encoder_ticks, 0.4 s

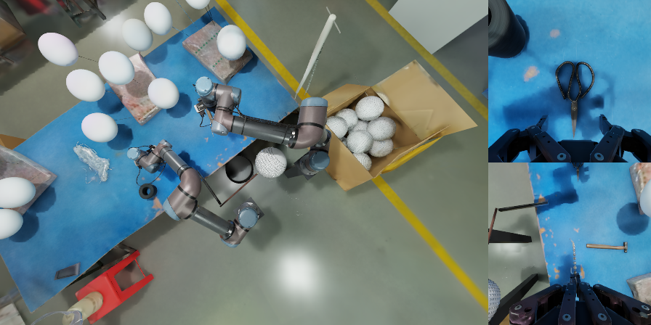R joints -50 -115 -59 -96 90 141, 594 50 430, 0 0 -100, 98 -18 0, 3. L joints 104 -37 65 -119 -90 113, 731 599 67, 0 0 -100, 99 -14 0, 88. Camera 134 157 1486, 12 -5 -99, -61 -79 -4
1483,745,1382,952,3075,3653,3,3229,1628,2789,699,1029,3331,88

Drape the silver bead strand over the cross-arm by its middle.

1311,841,1306,1025,3105,3507,0,3229,1628,2789,699,1029,3331,88
